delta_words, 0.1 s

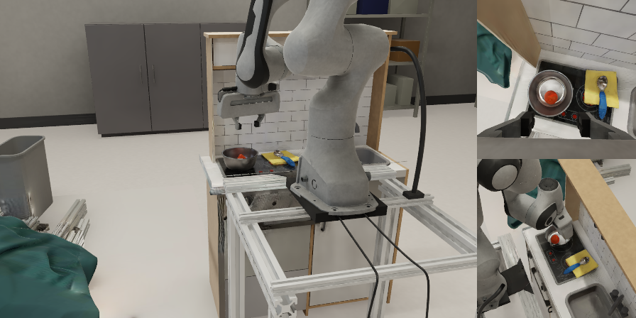R 28 353 1274, -4 99 10, 91 0 42, 52. Camera 499, 0 34 94, 100 0 0

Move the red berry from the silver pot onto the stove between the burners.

R left 10 down 34 away 2 tipleft 1 open 3
